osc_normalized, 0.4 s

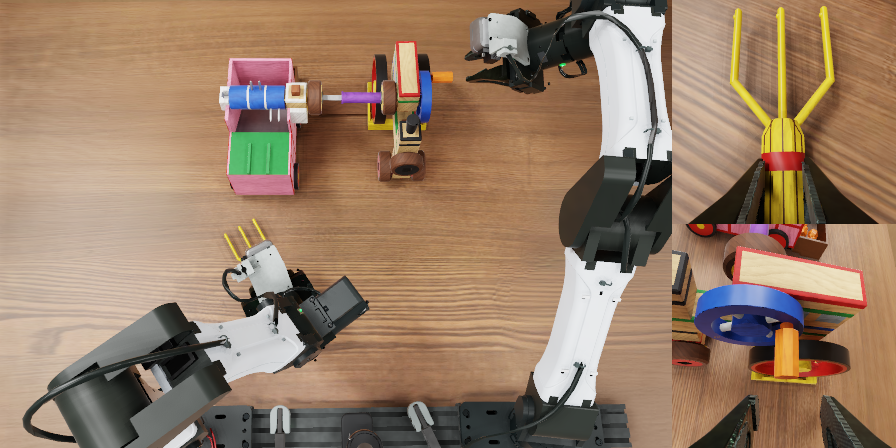R 496 -181 193, 17 71 -68, 97 1 25, 33. L 228 134 20, 63 34 -70, 48 -88 1, 19. Camera 20 23 905, 32 0 -95, -2 -100 -1

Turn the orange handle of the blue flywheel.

[0.000, 0.000, 0.000, 0.000, 0.000, 0.000, 0.26, -0.002, 0.003, -0.012, 0.000, 0.000, 0.000, 1.00]
